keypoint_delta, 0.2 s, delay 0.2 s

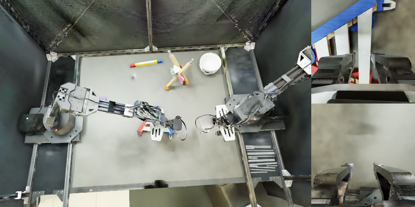R 265 896 204, -17 99 -3, -14 0 99, 33. L -10 995 228, -1 100 0, -6 0 -100, 24. Camera 1022, -1 94 34, 100 1 0

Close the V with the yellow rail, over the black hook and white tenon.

R500500500500500495499500504 L503464500513499506512499497
